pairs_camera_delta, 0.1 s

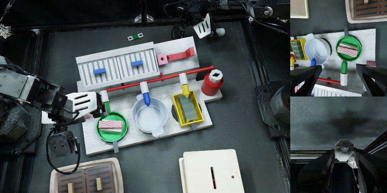R 273 -256 947, 65 25 72, -12 -90 42, 28. L -136 52 644, 38 33 86, -92 25 31, 62. Camera 805, -2 -42 -91

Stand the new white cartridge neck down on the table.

R: position x=-4 y=+0 z=+6 rotation rx=+0.7 ry=-0.4 rz=-1.4 grip=-28 | L: position x=+0 y=+0 z=+0 grip=-1
